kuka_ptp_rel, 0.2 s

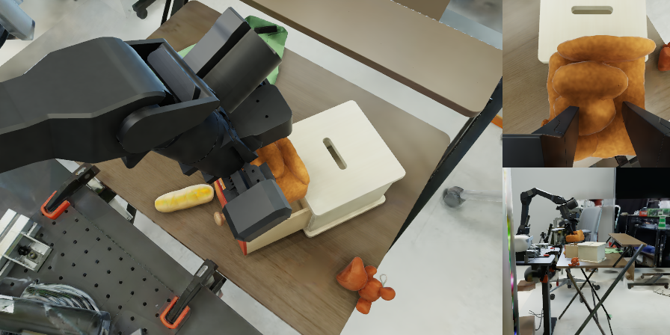R joints -12 100 79 -43 5 11, 405 -105 179, 41 -19 -89, -41 -91 0, 32. Camera 243 -241 610, 34 29 -90, 65 -76 0

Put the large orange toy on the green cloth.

PTP_REL {A1 3.27, A2 2.25, A3 2.57, A4 -0.48, A5 0.32, A6 1.57}
GRIP(26.5)
